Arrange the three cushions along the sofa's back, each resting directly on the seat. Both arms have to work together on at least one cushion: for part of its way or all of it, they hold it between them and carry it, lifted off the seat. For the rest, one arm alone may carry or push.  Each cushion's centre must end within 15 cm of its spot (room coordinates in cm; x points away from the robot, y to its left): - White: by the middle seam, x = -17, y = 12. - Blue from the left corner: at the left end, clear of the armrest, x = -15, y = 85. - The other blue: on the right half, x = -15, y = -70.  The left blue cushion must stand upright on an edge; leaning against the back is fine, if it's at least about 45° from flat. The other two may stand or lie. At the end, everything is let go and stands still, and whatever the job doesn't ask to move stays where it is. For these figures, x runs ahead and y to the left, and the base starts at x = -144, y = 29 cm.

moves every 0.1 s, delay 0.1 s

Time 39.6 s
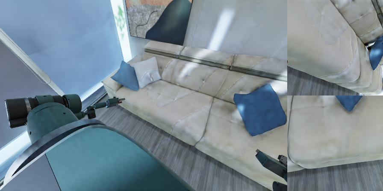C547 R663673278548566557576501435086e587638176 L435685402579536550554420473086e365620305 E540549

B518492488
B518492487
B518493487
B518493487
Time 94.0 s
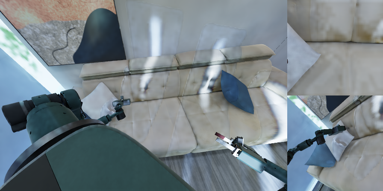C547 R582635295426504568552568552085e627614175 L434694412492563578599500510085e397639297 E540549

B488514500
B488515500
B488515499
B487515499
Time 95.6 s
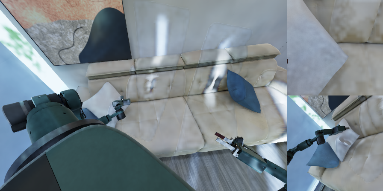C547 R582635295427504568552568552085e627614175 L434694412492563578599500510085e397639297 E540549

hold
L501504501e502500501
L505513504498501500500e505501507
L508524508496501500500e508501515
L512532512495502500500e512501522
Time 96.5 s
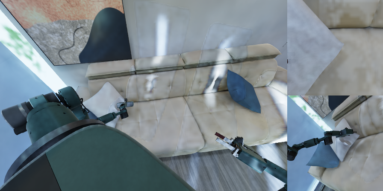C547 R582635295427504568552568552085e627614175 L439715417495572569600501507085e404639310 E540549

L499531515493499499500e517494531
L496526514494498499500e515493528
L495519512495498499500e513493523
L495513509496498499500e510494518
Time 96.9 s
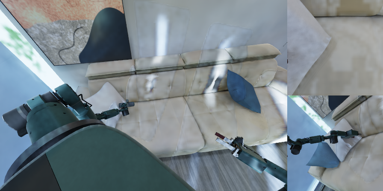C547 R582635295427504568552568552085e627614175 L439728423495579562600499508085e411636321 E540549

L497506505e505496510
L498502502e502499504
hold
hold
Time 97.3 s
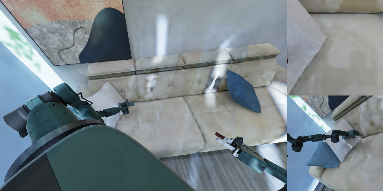C547 R582635295427504568552568552085e627614175 L438731425495580559600499510085e413635326 E540549

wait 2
L498501501e501500501
L494503501e500499502
L493504501e499499502
L496502500e500499502
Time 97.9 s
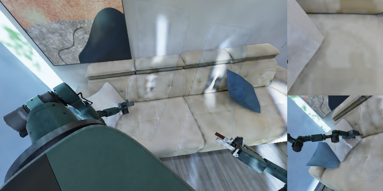C547 R582635295427504568552568552085e627614175 L438732425496580560599498510085e413635326 E540549

hold
hold
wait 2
L504503494499499497500e500502496
L517510479498496487500e498507483
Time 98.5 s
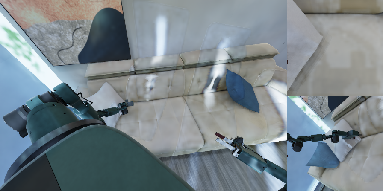C547 R582635295427504568552568552085e627614175 L437732425496580560599498510085e413635324 E540549

L532515461498491475500e495512465
L537512447497486466500e491514448
L533500441498482459500e488512434
L516482447500477456500e486507425
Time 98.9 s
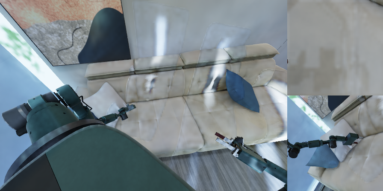C547 R582635295427504568552568552085e627614175 L449735409519579559588459525085e410639309 E540549

L491466452503473457500e486499419
L466449462506471459500e487491418
L445440469509472466500e487483425
L433435473511474472500e492479432
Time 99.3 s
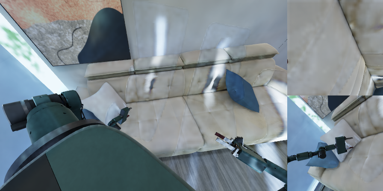C547 R582635295427504568552568552085e627614175 L444717391536554576531416545085e405638277 E540549

L431435478512477478500e494477445
L442448480510483486500e497480458
L464470487506490492500e498487476
L487488494502497497500e499495491
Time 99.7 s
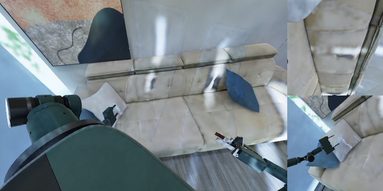C547 R582635295427504568552568552085e627614175 L418693383524532592493406534085e402630256 E540549

L498498498
hold
hold
hold
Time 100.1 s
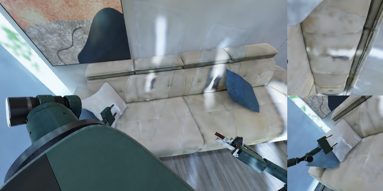C547 R582635295427504568552568552085e627614175 L416691383523530592491406533085e401629254 E540549

L491503498501501503500e495499500
L467508493501504510500e478495502
L436511486501507519500e456487503
L409507481502511526500e438477507
L394497480502516529500e429467513
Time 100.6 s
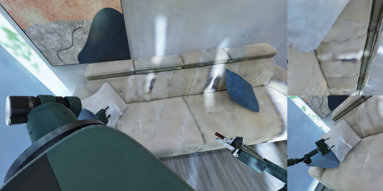C547 R582635295427504568552568552085e627614175 L397694378524533591511406531085e389624255 E540549

L386481484502520532500e425458520
L391466490502522532500e429450527
L405454497501523529500e437447532
L422451501500521525500e450449534
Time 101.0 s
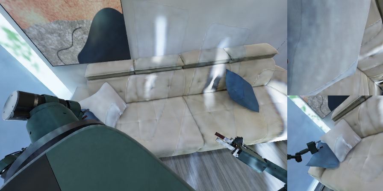C547 R582635295426504568552568552085e627614175 L351684372532543584559421517085e360607264 E540549

L444451508500520520500e462456535
L464461508499516514500e475466529
L481477506499509508500e487481518
L494491502499504503500e495492507
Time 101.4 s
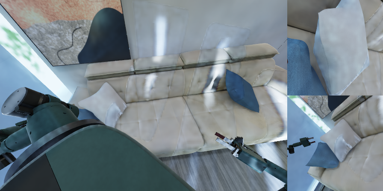C547 R582635295427504568552568552085e627614175 L330666376540552575580440499085e345591276 E540549

hold
hold
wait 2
L506516514499499500500e501509513
L522546546498498500500e506526542
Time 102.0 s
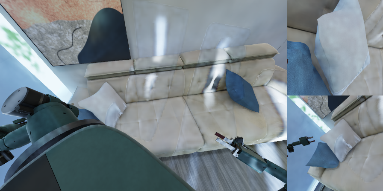C547 R582635295427504568552568552085e627614175 L329666377541554574581441498085e345591280 E540549

L535559571498499501500e511534564
L531541563499500502500e512525556
L515514531e506510525
L504501507
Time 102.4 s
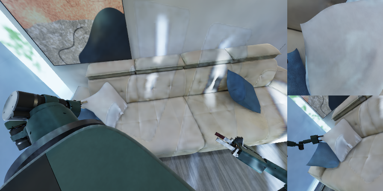C547 R582635295426504568552568552085e627614176 L340684399540556573582443500085e348600298 E540549

hold
hold
hold
hold
L499501499500500500460
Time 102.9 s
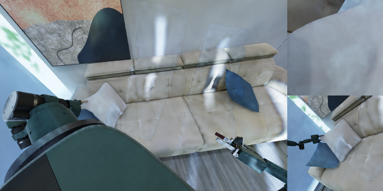C547 R582635295426504568552568552085e627614175 L340684400539556573582443500085e348600299 E540549

L499501499500500500460
L500500500500500500460
L500500500500500500460
L500500500500500501460
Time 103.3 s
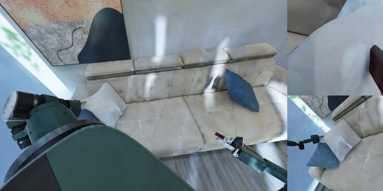C547 R582635295426504568552568552085e627614175 L340684399539556573582443500045e348600299 E540549

L499500500500500501460
L499500499500500500460
L500500500501500500460
hold
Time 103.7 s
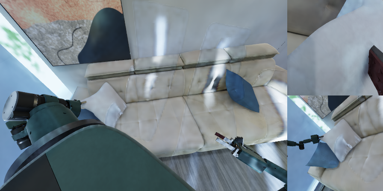C547 R582635295426504568552568552085e627614175 L340684400539556573582443500043e348600299 E540549

hold
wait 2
L503498497500500499490e499499496
L511492490500501496490e498497485
L520483480501502493490e497495472
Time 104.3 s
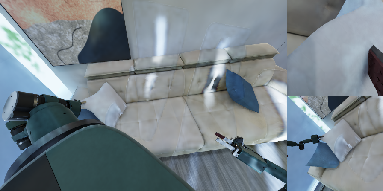C547 R582635295426504568552568552085e627614175 L341683399540555574582443499042e348600297 E540549

L525472472502503491490e497492460
L526462468503504491461e498488454
L525454467504504493464e500484451
L522450468503504496467e502481452
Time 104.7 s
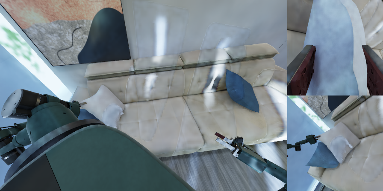C547 R582635295426504568552568552085e627614175 L352671387549548573575435492033e347596281 E540549

L519453471503505498467e503480459
L514462476503504499468e504483468
L509475486e503489480
L503490495e502496492
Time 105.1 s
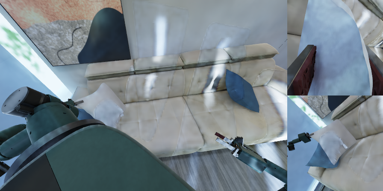C547 R582635295426504568552568552085e627614175 L360653376555543571573433484032e348589266 E540549

L501498499
hold
hold
hold
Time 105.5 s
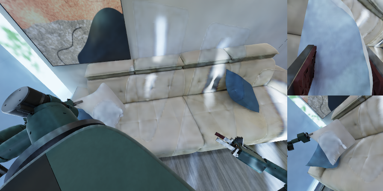C547 R582635295426504568552568552085e627614175 L360652376555544571573434484031e348588264 E540549

L502499501e500500499
L506500504502499500490e502502498
L511501508505497500490e504505495
L516501511506495499490e506508493
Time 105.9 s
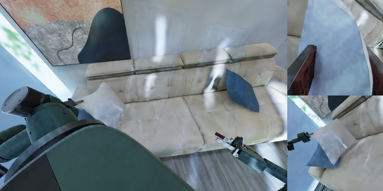C547 R582635295426504568552568552085e627614175 L362652377554542573573434483031e349589263 E540549

L521502513506493498490e508510492
L524503513505492497490e509512491
L528505512504490496490e511514491
L532507510503490496490e513515490
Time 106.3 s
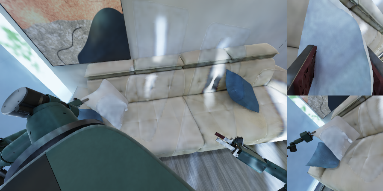C547 R582635295426504568552568552085e627614175 L371653382547534582573433486031e352594260 E540549

L537508507500490495490e515517490
L540509503497491494490e516517490
L547510499494492493490e517517490
L552510494492495493490e518517491
